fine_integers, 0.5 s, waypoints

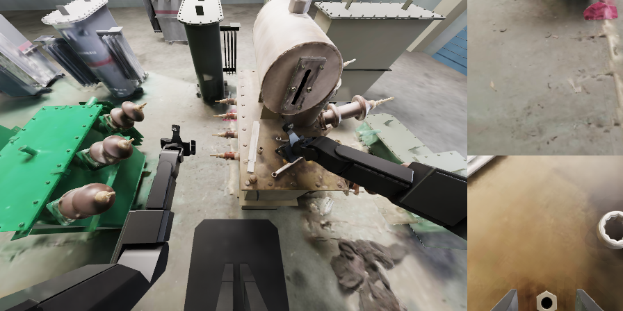R 528 -177 24, 49 37 -79, 61 -80 1, 32. L 601 278 -26, 83 12 -55, 3 -99 -16, 99. Base. Camera 219 26 497, 51 0 -86, 0 -100 1
52769,-17747,2372,-26472,-8962,-9089,3181,60111,27765,-2619,-26305,722,-14047,9894,0,0,0

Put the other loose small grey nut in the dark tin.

53075,-17712,1788,-26467,-8965,-9133,3242,60111,27765,-2619,-26305,722,-14047,9892,0,0,6
